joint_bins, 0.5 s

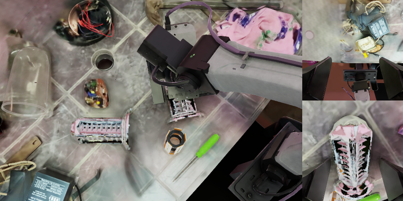R joints 9 88 47 -36 14 42, 263 -205 17, 25 -20 -95, -58 -82 2, 86. L joints 11 84 111 -88 6 10, 271 267 308, 49 -1 -87, -1 -100 1, 87. Camera 151 8 743, 19 -20 -96, -71 -71 0

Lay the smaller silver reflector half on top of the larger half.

128 128 130 126 127 129 93 128 128 128 128 128 128 255
